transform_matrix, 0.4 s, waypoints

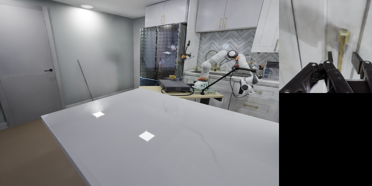R 575 -274 -144, 85 44 -30, 24 20 95, 38. Camera -1255 -1826 404, 13 94 -31, 99 -14 0
matrix: -0.476 0.238 0.847 0.575 0.878 0.196 0.438 -0.274 -0.062 0.951 -0.302 -0.144; gripper: 0.038

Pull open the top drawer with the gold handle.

matrix: -0.480 0.245 0.842 0.575 0.876 0.192 0.443 -0.274 -0.053 0.950 -0.307 -0.148
